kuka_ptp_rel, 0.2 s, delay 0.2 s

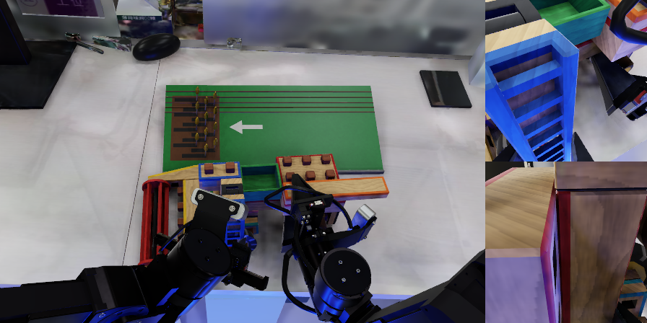R joints 41 104 23 79 23 91, 352 -82 115, 95 31 -6, -6 0 -100, 79. L joints -59 83 43 3 -26 -27, 268 7 110, 72 -38 -58, -37 -92 15, 30. Camera -1 -2 701, 57 1 -82, 8 -100 4

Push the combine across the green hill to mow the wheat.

R: PTP_REL {A1 -1.07, A2 -2.27, A3 2.91, A4 -8.96, A5 -1.62, A6 1.82}
R: GRIP(38.9)
L: PTP_REL {A1 2.72, A2 0.83, A3 3.77, A4 -4.80, A5 4.24, A6 -0.73}
L: GRIP(0.0)
